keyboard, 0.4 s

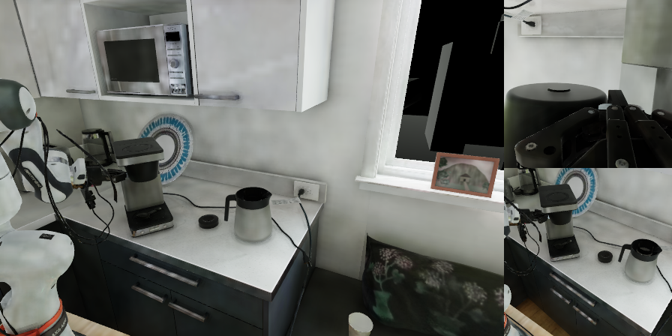R -505 421 1070, 79 19 59, -60 2 80, 1. Camera 649, -1 35 94, 100 2 0

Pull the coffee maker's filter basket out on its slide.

> d11 s21 x1
